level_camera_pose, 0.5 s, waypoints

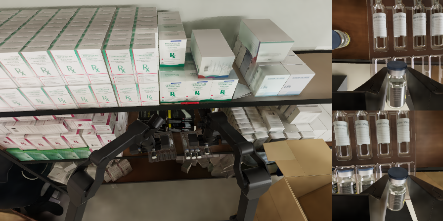R 203 771 440, 5 99 10, 100 -6 3, 17. L -67 776 418, 12 97 19, 98 -14 12, 16. Camera 853, 0 75 66, 100 0 0
R551693360505599510600494503017 L483694355512597519598486512016

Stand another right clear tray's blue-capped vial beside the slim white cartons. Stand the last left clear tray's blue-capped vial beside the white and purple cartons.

R563691362511586550599493491003 L469690352510573568599489498009
